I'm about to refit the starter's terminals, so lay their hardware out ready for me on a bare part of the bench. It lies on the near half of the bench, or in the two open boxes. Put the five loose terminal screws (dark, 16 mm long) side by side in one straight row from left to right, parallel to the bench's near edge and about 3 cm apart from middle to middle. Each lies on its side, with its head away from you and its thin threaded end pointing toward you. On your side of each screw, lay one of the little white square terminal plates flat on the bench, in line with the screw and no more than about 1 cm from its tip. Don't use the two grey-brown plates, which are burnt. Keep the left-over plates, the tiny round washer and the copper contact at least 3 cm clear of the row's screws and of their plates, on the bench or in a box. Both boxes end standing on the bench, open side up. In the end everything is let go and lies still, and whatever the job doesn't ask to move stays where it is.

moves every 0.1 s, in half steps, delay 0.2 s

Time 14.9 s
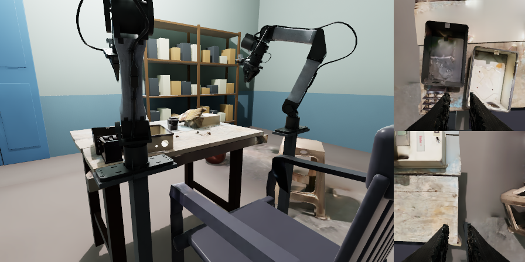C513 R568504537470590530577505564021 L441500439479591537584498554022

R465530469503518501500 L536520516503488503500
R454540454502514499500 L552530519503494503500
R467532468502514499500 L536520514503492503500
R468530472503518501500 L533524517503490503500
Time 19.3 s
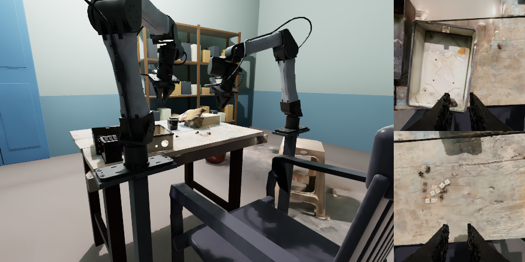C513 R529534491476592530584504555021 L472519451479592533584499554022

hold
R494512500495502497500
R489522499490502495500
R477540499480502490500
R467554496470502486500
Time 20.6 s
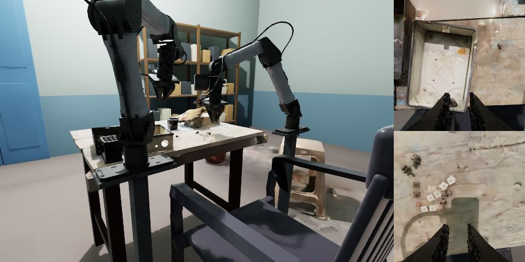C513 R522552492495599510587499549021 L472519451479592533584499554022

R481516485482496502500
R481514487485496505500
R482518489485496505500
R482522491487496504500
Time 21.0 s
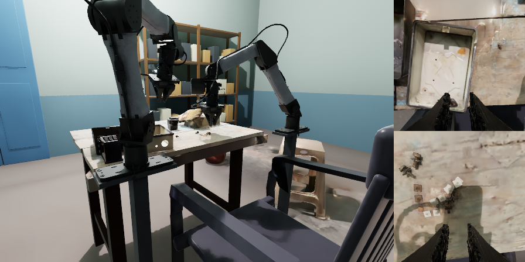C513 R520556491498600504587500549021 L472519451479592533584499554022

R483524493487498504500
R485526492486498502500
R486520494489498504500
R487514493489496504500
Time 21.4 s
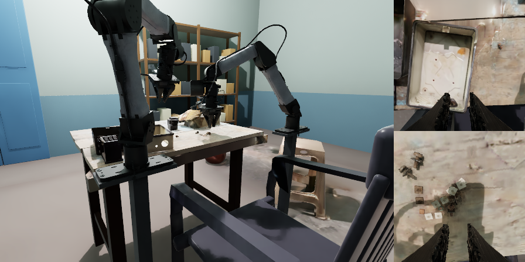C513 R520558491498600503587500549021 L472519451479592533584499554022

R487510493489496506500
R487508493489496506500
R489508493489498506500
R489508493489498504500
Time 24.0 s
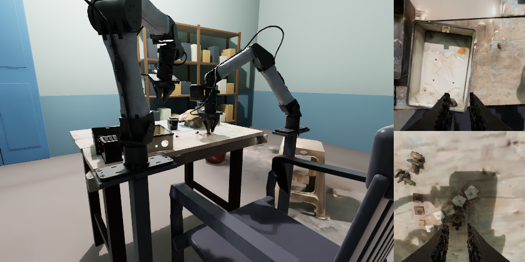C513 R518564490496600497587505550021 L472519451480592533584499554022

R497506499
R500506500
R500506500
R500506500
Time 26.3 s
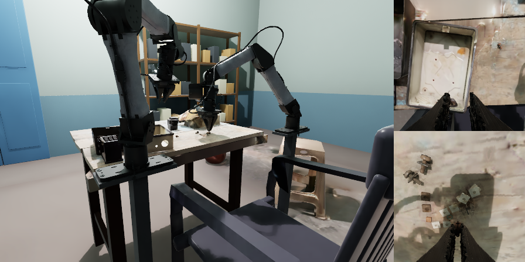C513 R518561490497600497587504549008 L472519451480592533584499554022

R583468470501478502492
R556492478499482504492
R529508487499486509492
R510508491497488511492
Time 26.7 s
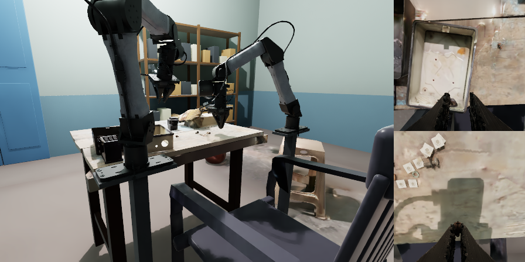C513 R532557485501600498584500555008 L472519451480592533584499554022

R498500492498490513492
R487492492497490516492
R489494493498490513492
R494498494497492511492
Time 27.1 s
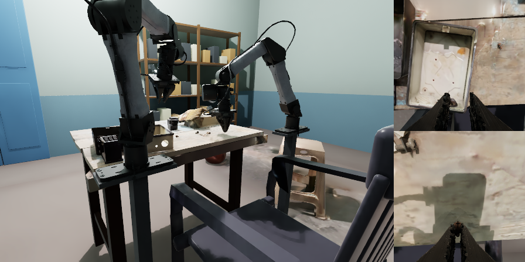C513 R535561484502600498583499556008 L472519451480592533584499554022

R496498495499492511492
R496502495499492509492
R496502495499492509492
R496502495499492509492
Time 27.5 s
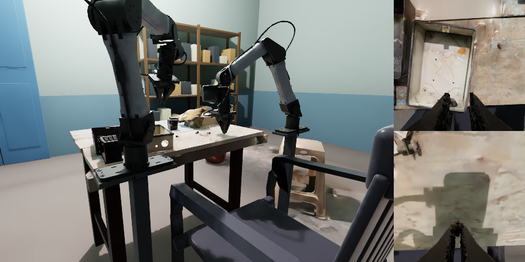C513 R535563484501600498582501557008 L472519451480592533584499554022

R498504494498492507492
R498504494498492507492
R498504494498492507492
R501506496499492504492
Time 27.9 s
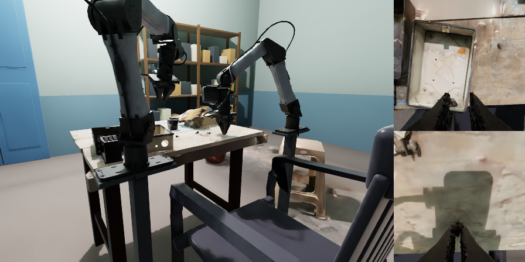C513 R535564484499600498582502557008 L472519451480592533584499554022

R501504496499492504492
R501504496499492504492
R501504496499492503492
R503504495499492503492
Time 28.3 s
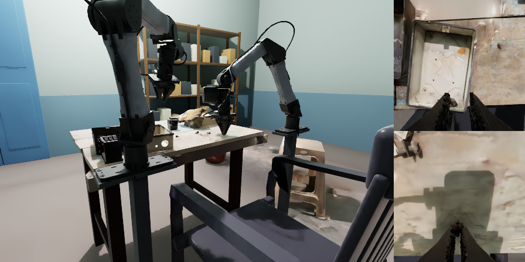C513 R534565484498600498582503557008 L472519451480592533584499554022

R503502495499492503492
R503502495499492503492
R503502497499492503492
R501498497499494503492
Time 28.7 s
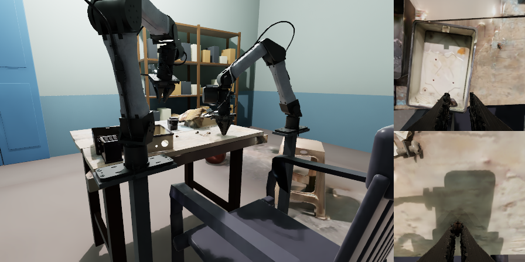C513 R535565484498600497582503558008 L472519451480592533584499554022

R499496498
R499496498
hold
R499496498
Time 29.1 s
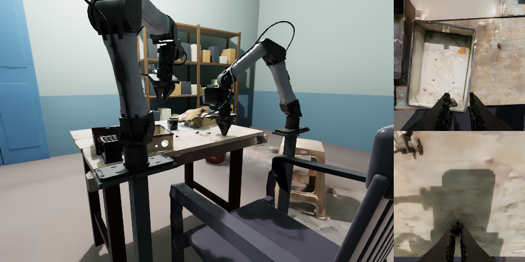C513 R535566484498600497580503559008 L472519451480592533584499554022

hold
hold
hold
R499496498500502500514
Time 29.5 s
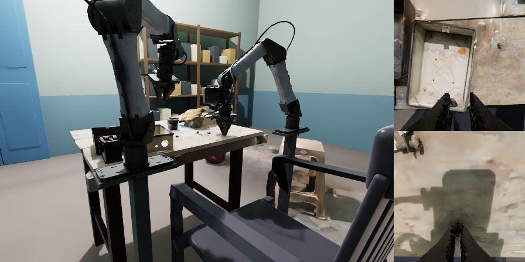C513 R535566484498600497580504560008 L472519451480592533584499554022

R499494498500500500512
R499482498500502500510
R499470503
R497446505
R495422506
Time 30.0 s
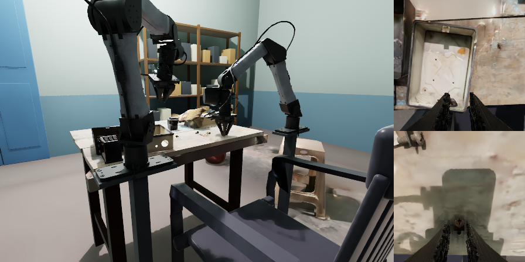C513 R535565483498600496580504560019 L472519451480592533584499554022

R471418520503496501500
R453426536502490499500
R460450540503488497500
R463478549505488490500
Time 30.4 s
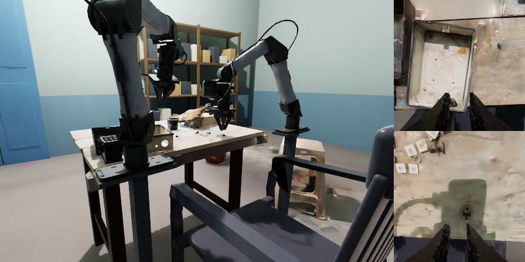C513 R531557482494600496578508562019 L472519451480592533584499554022

R475504548505486484500
R472510544505486484500
R475506541504488486500
R480502536505490488500
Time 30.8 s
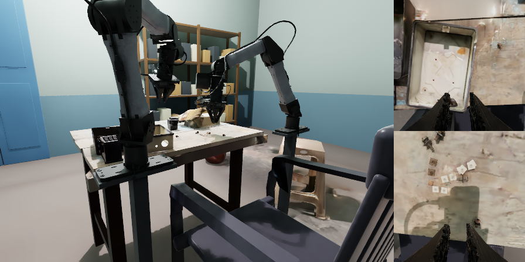C513 R521551488492600495574509567019 L472519451480592533584499554022

R492504528505492488500
R501514523505494488500
R505522522503498489500
R501526523503500491500
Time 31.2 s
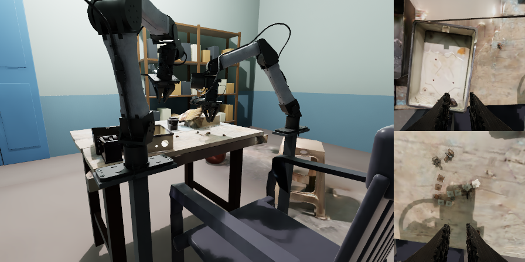C513 R518551490493600495570508571019 L472519451480592533584499554022

R499530523503500491500
R496532522504500492500
R495532523504500492500
R492528521503502495500
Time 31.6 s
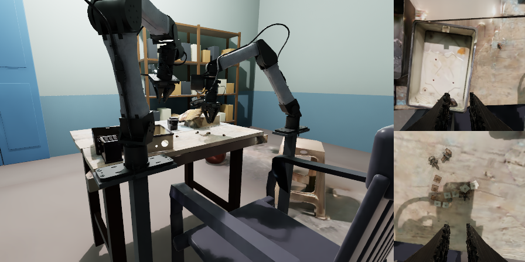C513 R518552491495600495569507572019 L472519451480592533584499554022

R492524521503502495500
R491520519
R493518517
R493518517
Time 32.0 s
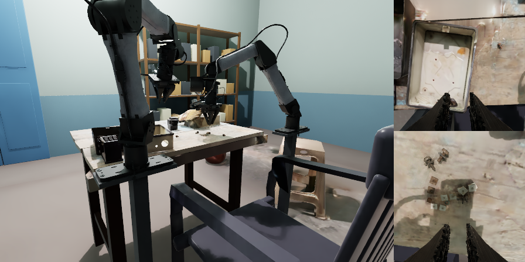C513 R518554491496600495569506572019 L472519451480592533584499554022

R491516518
R492512515
R490504509
R492496502
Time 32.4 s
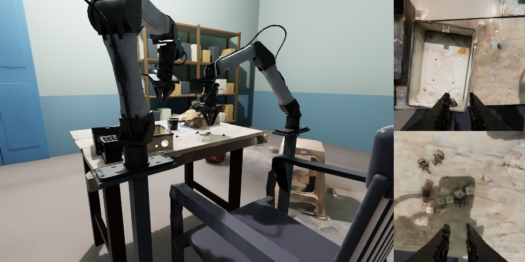C513 R519557493499600495570504572019 L472519451480592533584499554022

R494494502
hold
hold
hold
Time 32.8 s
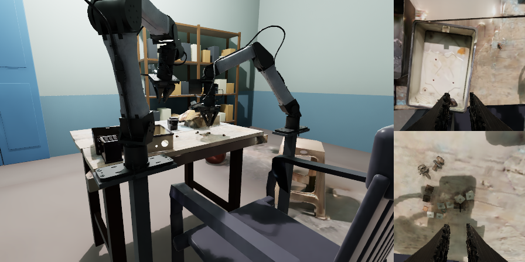C513 R517556493498600495570505572019 L472519451480592533584499554022

R501510502502500499505
R501520502502500499505
R501530502
R503538503
R508534504
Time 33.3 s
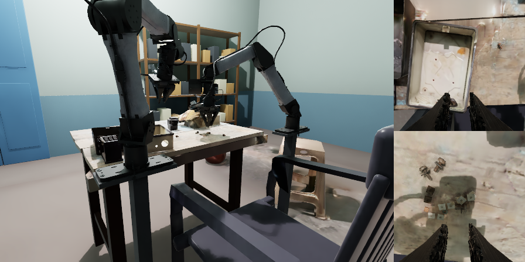C513 R517556493497600495570506572024 L472519451480592533584499554022

R514536504
R513534502
R516536503
R514534504
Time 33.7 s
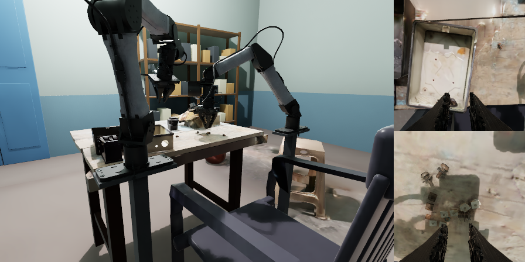C513 R516559493496600495569506572024 L472519451480592533584499554022

R516534503
R513534502
R516532503
R516528503
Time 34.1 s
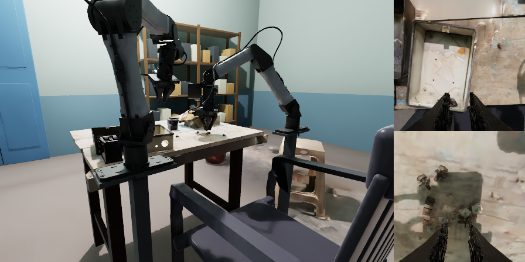C513 R515562493495600495569507572024 L472519451480592533584499554022

R518522503
R518520503
R518518503
R515514502
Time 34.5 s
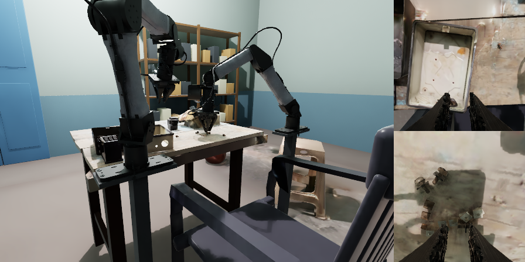C513 R515563493495600495569507572024 L472519451480592533584499554022

R507508502
R503504503
hold
hold
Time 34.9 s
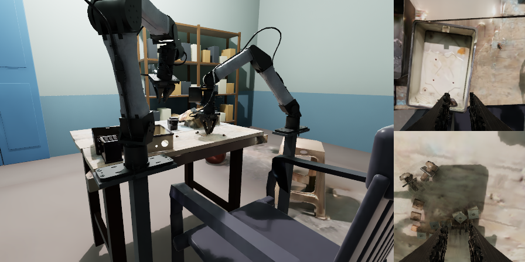C513 R517565493498600496570505572024 L472519451480592533584499554022

hold
R502502499
R502504499
hold
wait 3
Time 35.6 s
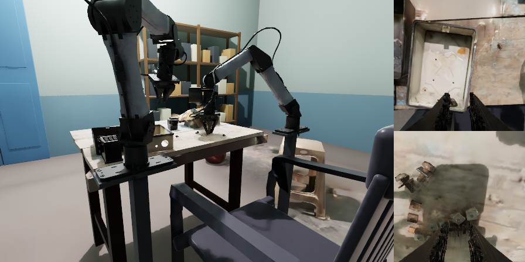C513 R518566493498600496570504572024 L472519451480592533584499554022

R500500500501500502476
R500500500500500500476
R502500499500500500486
R502500499500500500486
R502500499500500500486
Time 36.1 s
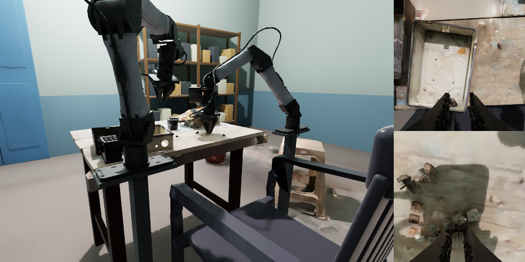C513 R517566493497600496570505572014 L472519451480592533584499554022

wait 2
R502486499
R502470499
R502444499
R502418499
R505402494500488500490
R503396491501478502490
R512412486501464504490
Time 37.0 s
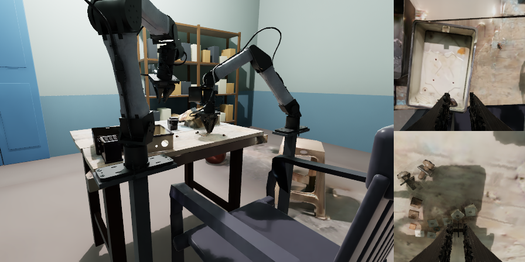C513 R517562493499600496569503572014 L472519451480592533584499554022

R517428482499454504490
R518440478499446504490
R521452473499442504490
R525462473501440502490
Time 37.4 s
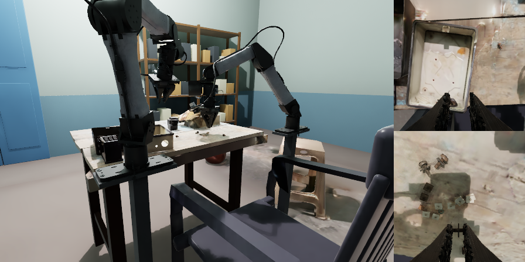C513 R518557492499600496555504583014 L472519451480592533584499554022

R526466475501440502490
R519464475499440504490
R517464476498440507490
R513462475498440507490
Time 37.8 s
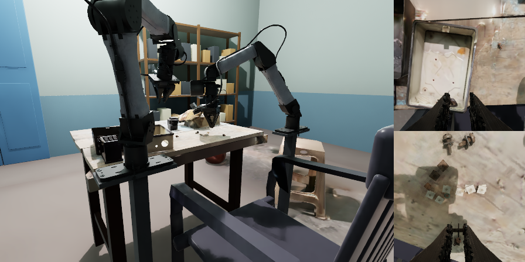C513 R522557489502600496534503594014 L472519451480592533584499554022

R509464474497440509490
R504464474497440511490
R504466474497440511490
R502466472495440512490
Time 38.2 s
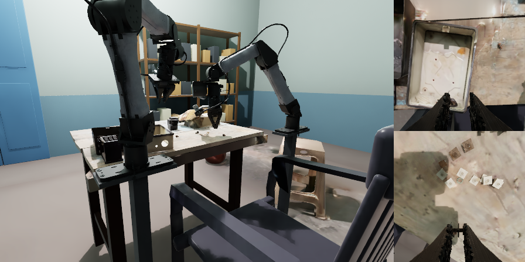C513 R526558487506600497506503600014 L472519451480592533584499554022

R500466473496440514490
R500466473495440512490
R499466471495440512490
R497466471496440514490
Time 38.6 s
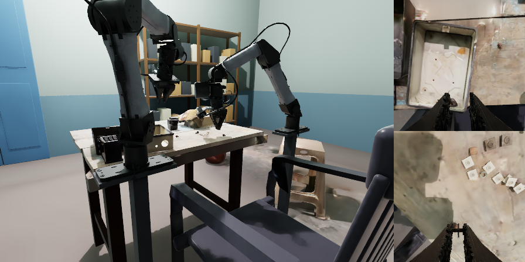C513 R529558484508600497478504598014 L472519451480592533584499554022

R500468473495440512490
R498482475495450512490
R491494480493462513490
R491492484495476512490
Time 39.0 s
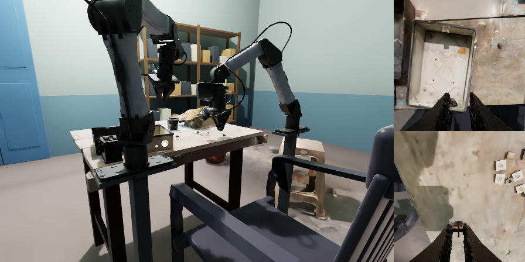C513 R532559481509600498453505588014 L472519451480592533584499554022

R485488486494484514490
R481486485494490514490
R483488486495494512490
R483486485495496512490
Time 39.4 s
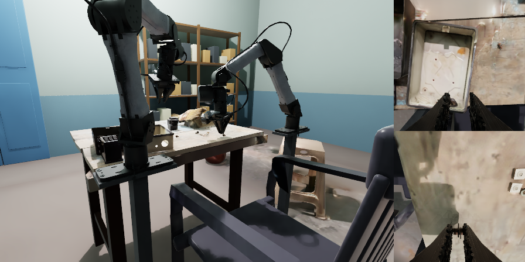C513 R533563481508600499442506581014 L472519451480592533584499554022

R485490486495496510490
R488492487497496509490
R489494487496498508490
R488494487496498508490
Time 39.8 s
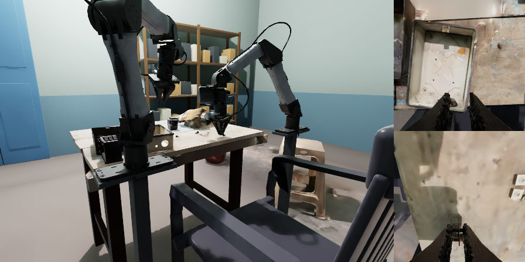C513 R532564481506600498442505581014 L472519451480592533584499554022

R489496487496498508490
R489498487495498506490
R492498488495498506490
R489496487495498506490
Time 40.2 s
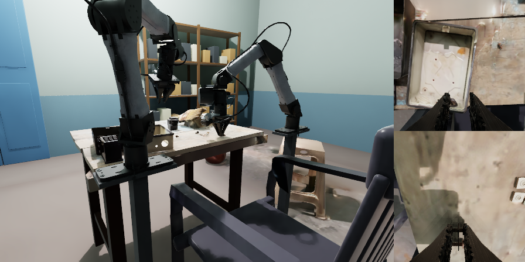C513 R532565481505600498441504581014 L472519451480592533584499554022

R492498488
R492498488
R492498488
R494498487
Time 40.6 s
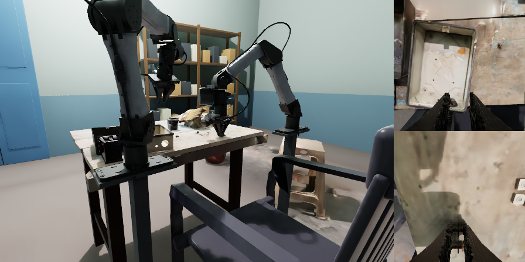C513 R532566481505600498441504581014 L472519451480592533584499554022

R494496487
R496496487
R496498487
R494498489
R495498491
R495498491
R495492491
R495486491
R494484487
R493484483
R491488484
R491490484
R491494484
R491496484
R491496486
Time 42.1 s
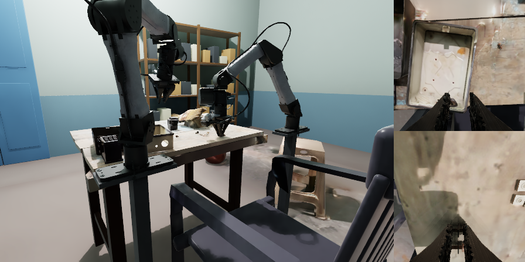C513 R531566480504600499441503580014 L472519451480592533584499554022

R493496485
R493496485
R493496485
R494496487
R494496487
R494496487
R494496487
R494494487496500501514
R494492487496500501512
R494480489496500501511
R494468494
R493442498
R494418500
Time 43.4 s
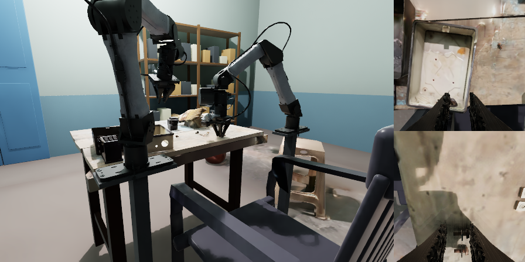C513 R531566479503600499440503580026 L472519451480592533584499554022

R481418514497488499500
R473426527499474496500
R462446539499460496500
R459470551499452492500
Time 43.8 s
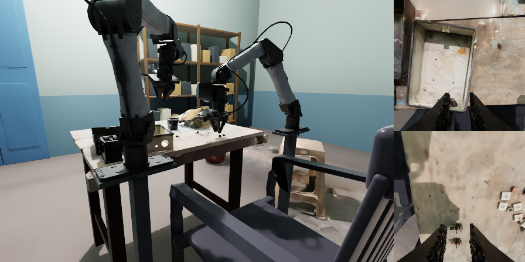C513 R527559478500600498437502578026 L472519451480592533584499554022

R465494555502448487500
R466500553502444487500
R463494549501442489500
R463488547501444489500
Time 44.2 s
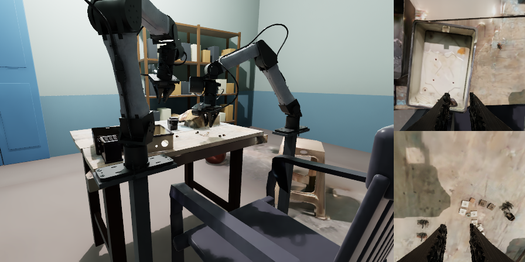C513 R515556485499600499420500560026 L472519451480592533584499554022

R480486538501458489500
R490494535501462489500
R497498530500466487500
R489500533501468489500
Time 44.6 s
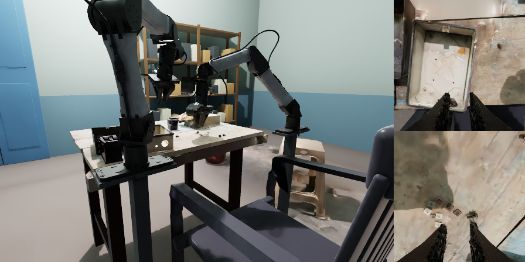C513 R507555490499600499409499542026 L472519451480592533584499554022

R493500532499474490500
R504504526501482489500
R511504522499488490500
R512506517499492490500
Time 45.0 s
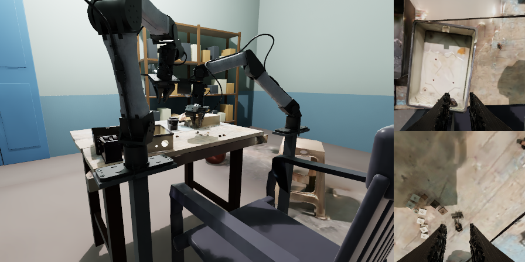C513 R503557493499600500404500528026 L472519451480592533584499554022

R510508518499494492500
R506510519499494492500
R504508518500496494500
R504504518498498494500
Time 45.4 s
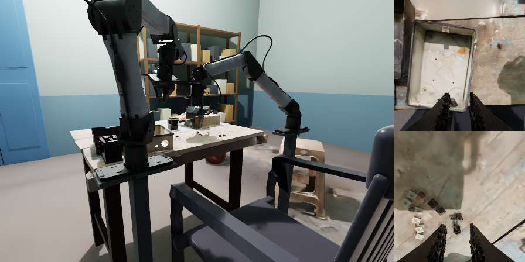C513 R503559494501600500403501523026 L472519451480592533584499554022

R503498516
R503492516
R502490514
R502492514
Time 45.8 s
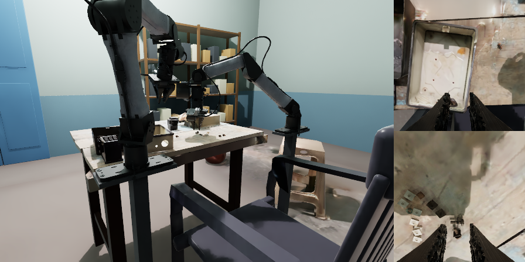C513 R504561494503600500402503520026 L472519451480592533584499554022

R502490514
R506494511
R510498505
R513500500498500494500
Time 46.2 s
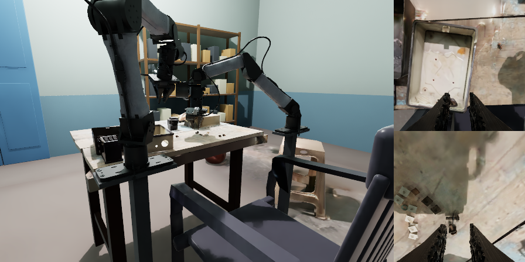C513 R502560496501600500402501521026 L472519451480592533584499554022

R510502497
R505500496
hold
hold
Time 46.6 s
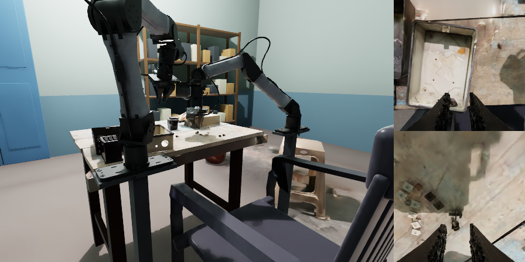C513 R504560496504600500402504521026 L472519451480592533584499554022

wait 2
R500506500500502500500
R502512499500506500500
R503518501
R503522501
R503526501
R496524501
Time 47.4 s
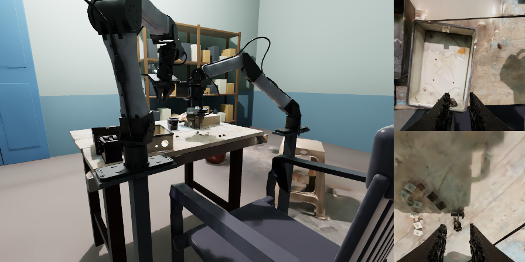C513 R505560496505600499402505521026 L472519451480592533584499554022

R494524500499504504500
R489522499500504506500
R490522501499504504500
R490520501499504504500
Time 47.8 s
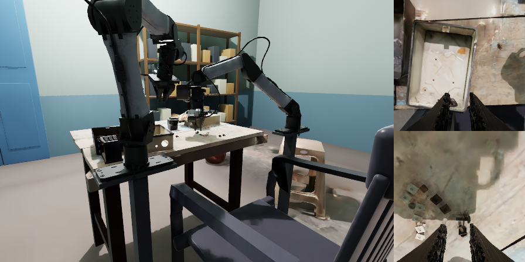C513 R506563496507600499403506521026 L472519451480592533584499554022

R490518501499504504500
R490516501501504504500
R492516501501504504500
R492514502501504504500
